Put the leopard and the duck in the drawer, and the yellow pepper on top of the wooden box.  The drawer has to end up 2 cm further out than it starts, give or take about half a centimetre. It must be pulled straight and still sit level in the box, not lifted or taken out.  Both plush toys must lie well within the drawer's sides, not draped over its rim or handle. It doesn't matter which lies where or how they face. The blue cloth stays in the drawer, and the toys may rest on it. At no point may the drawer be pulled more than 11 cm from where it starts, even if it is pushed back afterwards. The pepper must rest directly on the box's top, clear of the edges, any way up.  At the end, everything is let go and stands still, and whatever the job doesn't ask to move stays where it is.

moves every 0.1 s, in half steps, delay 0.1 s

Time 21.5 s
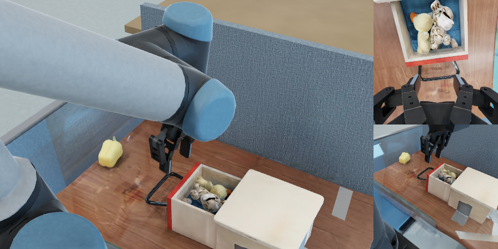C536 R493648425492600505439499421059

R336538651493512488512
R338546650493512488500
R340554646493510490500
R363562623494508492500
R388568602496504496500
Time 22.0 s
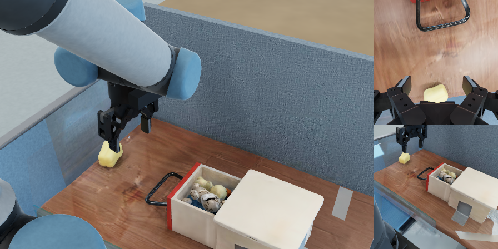C536 R470654447498600501434499425078

R422552568
R452536543
R473520525
R487510513
R494504508
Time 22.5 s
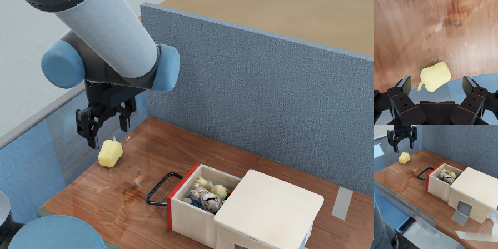C536 R459661457500600499433499426078

R496500506
R498498504
R498498504
hold
hold
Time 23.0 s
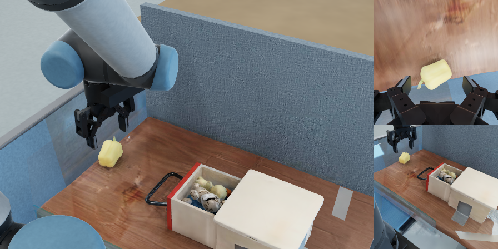C536 R458662458500600499433499426078

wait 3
R502528498
R502554500500498500500
R502576500
R502588498
R502574496
R502554496
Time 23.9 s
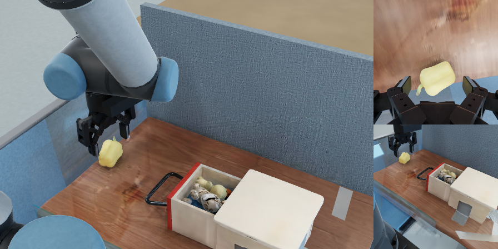C536 R458669459500600500433500426078

R500534496500500500460
R500520496500500500460
R500512496500500500460
R500508494
R500506494500500500460
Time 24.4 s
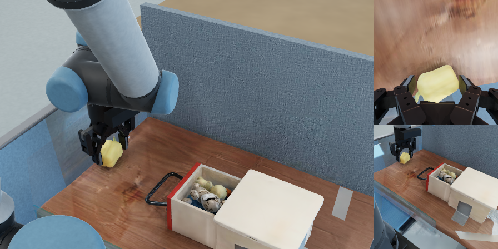C536 R458674459500600500433500425061

R500504494498500500460
R500504494498500500460
R500504494498500500460
R500504494
R500504494
R502488494
R502472492
R527450475
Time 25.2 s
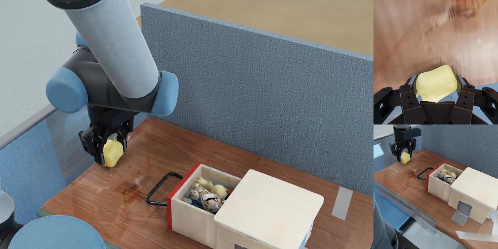C536 R458674459500600500434500425054

R550432459
R588420433
R617416410
R638416393
R651418382
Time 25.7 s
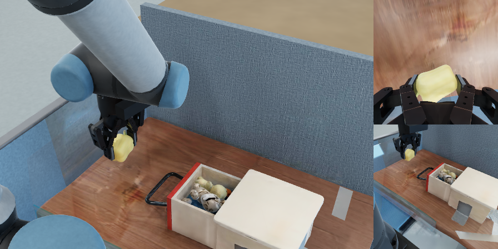C536 R467664452500600500434500425054

R655422376
R659426372
R659430370
R661432368
R661436366
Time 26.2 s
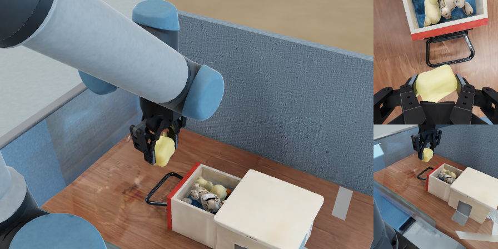C536 R491652434500600500434500425054

R661438366
R661444366
R663448367
R661460368
R661470370
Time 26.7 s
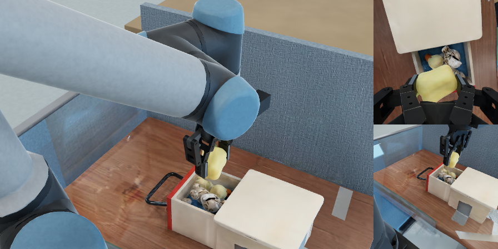C536 R516644415500600500434500425054

R634498391
R609522412
R571538442
R544546464
R523536479
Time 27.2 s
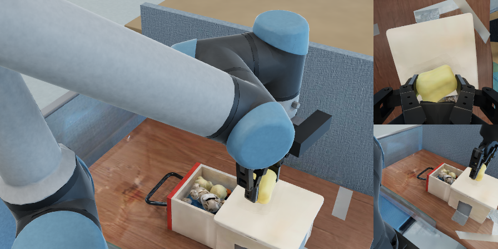C536 R534644400500600500434500425054

R511526489
R504516494
R500508496
R500504496
R498502498
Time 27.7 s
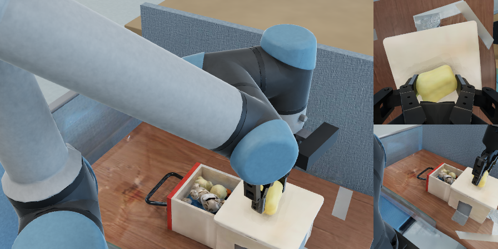C536 R537648398500600500434500425054

hold
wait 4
R500498500500500500520
R500498500500500500520
R500482500500500500520
R500466500500500500520
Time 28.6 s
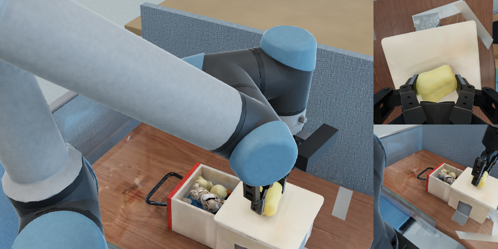C536 R536648398500600500434500425055

R502428500500500500518
R502394500
R504382500
R502378500
R502408500
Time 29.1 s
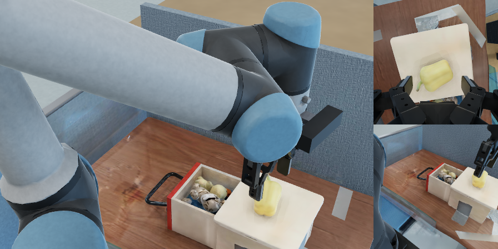C536 R536637398499600500433499425074

R502436500
R502462500
R502480500
R504488500
R504494500
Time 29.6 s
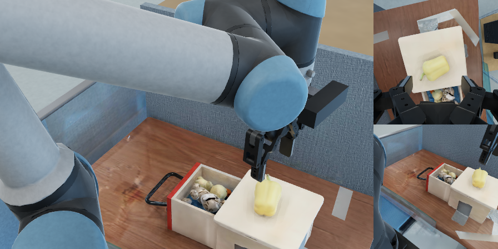C536 R536628398499600500433499425074

R504496502
hold
hold
hold
hold
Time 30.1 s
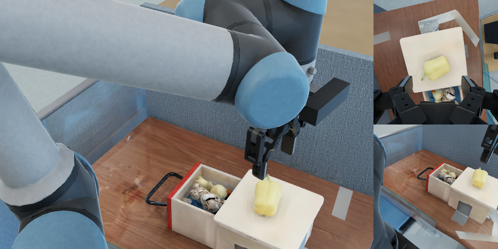C536 R537627398500600500433500425074

hold
hold
hold
hold
hold
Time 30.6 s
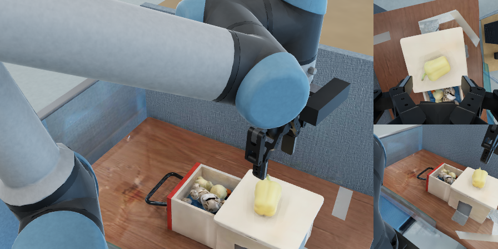C536 R537628398500600500433500425074

hold
hold
hold
hold
hold
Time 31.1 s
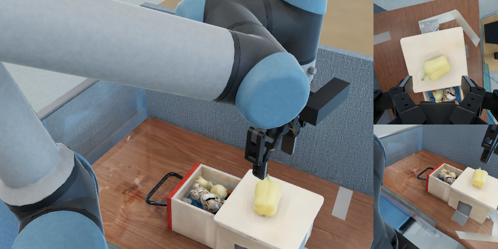C536 R537628398500600500433500425074

done
